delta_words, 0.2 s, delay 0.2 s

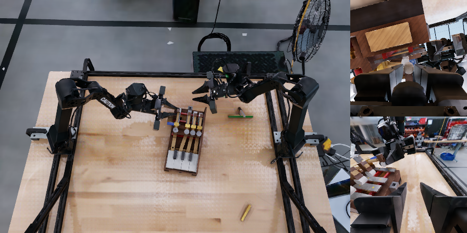R 106 963 543, -94 34 -2, -2 0 100, 27. L 26 946 457, 98 17 -10, 14 -24 96, 15. Camera 1040, 2 91 42, 100 -2 0

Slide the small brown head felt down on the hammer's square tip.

R right 0 close 1 L left 1 down 1 near 7 close 15
